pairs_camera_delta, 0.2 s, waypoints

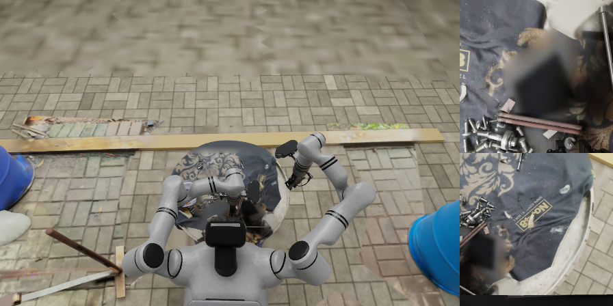R 270 144 1174, -1 54 84, 87 -42 28, 16. L 13 270 1260, -1 53 85, -14 84 -53, 23. Camera 1227, 1 -53 -85

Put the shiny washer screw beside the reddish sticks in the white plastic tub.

R: position x=+0 y=+0 z=+0 grip=-1 | L: position x=-1 y=+0 z=-1 rotation rx=-0.2 ry=-0.1 rz=-0.1 grip=+1
